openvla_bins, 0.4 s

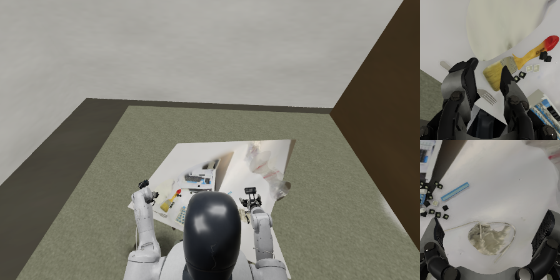R 264 390 1159, -5 -20 98, 100 -8 4, 121. L -406 417 1260, 0 33 95, 89 -44 15, 26. Camera 1324, 1 -68 -73

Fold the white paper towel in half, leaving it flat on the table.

128 128 128 128 128 128 255 120 148 152 93 110 90 55
